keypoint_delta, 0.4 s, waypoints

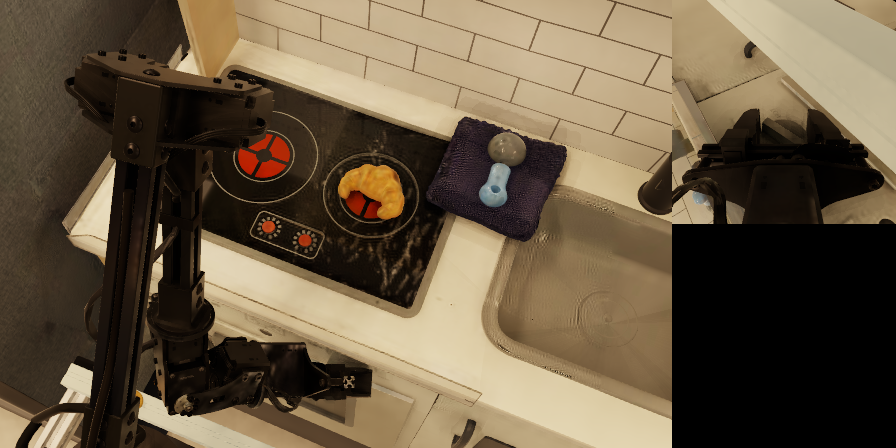R 8 627 154, 82 55 16, -57 81 16, 40. Camera 565, 0 89 45, 100 0 0

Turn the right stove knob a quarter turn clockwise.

R521479493461563510461520520
